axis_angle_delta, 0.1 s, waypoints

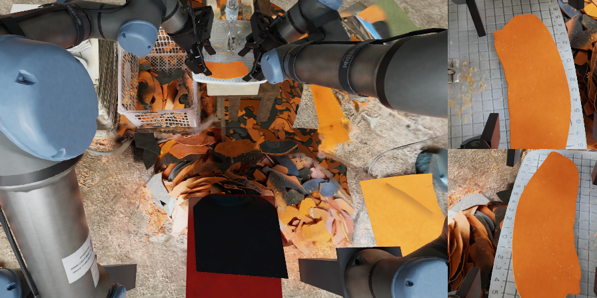R 614 -87 22, -7 61 -79, 99 11 0, 87. L 621 10 35, -8 -48 -87, -99 16 1, 72. Camera 74 -9 758, 35 -2 -94, -2 -100 1

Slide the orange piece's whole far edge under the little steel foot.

right position: 0.2 0.3 -0.3; gripper: 8.7
left position: 0.0 0.1 0.3; rotation: -0.98 0.15 0.13 2.3; gripper: 7.2
